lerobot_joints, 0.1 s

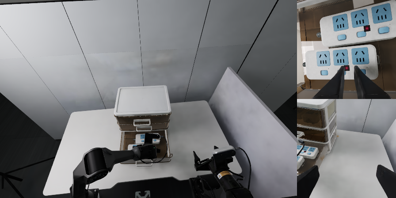R joints 3 -1 -29 0 63 -8, 108 -304 267, 88 5 -46, 11 -99 9, 100. L joints -68 116 -75 33 56 -79, 228 -15 74, 43 13 -89, -13 -97 -20, 16. Camera -118 -29 920, 67 -4 -74, -9 -100 -3
{"right_j1.pos": 2.5, "right_j2.pos": -0.9, "right_j3.pos": -29.1, "right_j4.pos": 0.0, "right_j5.pos": 62.6, "right_j6.pos": -7.9, "right_grip.pos": 100, "left_j1.pos": -68.4, "left_j2.pos": 116.0, "left_j3.pos": -74.5, "left_j4.pos": 32.9, "left_j5.pos": 56.2, "left_j6.pos": -78.6, "left_grip.pos": 16}

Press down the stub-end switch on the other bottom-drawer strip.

{"right_j1.pos": 2.5, "right_j2.pos": -0.9, "right_j3.pos": -29.1, "right_j4.pos": 0.0, "right_j5.pos": 62.6, "right_j6.pos": -7.9, "right_grip.pos": 100, "left_j1.pos": -67.8, "left_j2.pos": 115.1, "left_j3.pos": -65.6, "left_j4.pos": 55.2, "left_j5.pos": 49.7, "left_j6.pos": -97.4, "left_grip.pos": 15}
